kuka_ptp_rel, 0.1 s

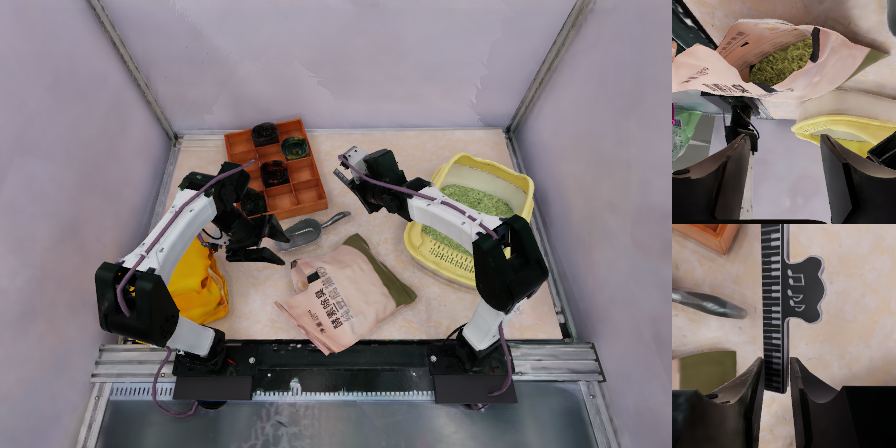R joints 32 99 71 -17 2 -13, 392 -71 138, 60 37 -71, 64 -75 15, 19. L joints -15 85 72 -78 26 -98, 216 140 189, -13 -41 -90, 99 -13 -9, 53. Camera -166 -16 970, 50 3 -87, 0 -100 -3

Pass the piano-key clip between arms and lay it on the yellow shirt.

R: PTP_REL {A1 4.52, A2 -2.68, A3 -3.62, A4 1.65, A5 4.12, A6 0.59}
R: GRIP(0.0)
L: PTP_REL {A1 -1.35, A2 2.79, A3 4.87, A4 0.22, A5 -2.58, A6 3.46}
L: GRIP(52.8)
